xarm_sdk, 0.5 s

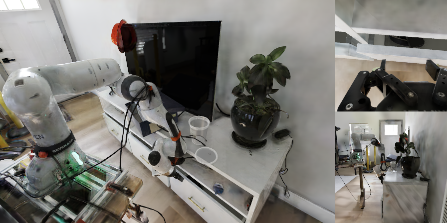R 390 -284 257, 45 -10 -89, -24 -97 -2, 79. Camera -203 -629 1168, 73 45 -52, 48 -88 -9
arm.set_servo_cartesian([390.3, -283.8, 256.9, -178.9, -27.4, -14.4])
arm.set_gripper_position(763)

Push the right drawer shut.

arm.set_servo_cartesian([403.1, -292.6, 251.8, -179.7, -28.9, -13.5])
arm.set_gripper_position(757)
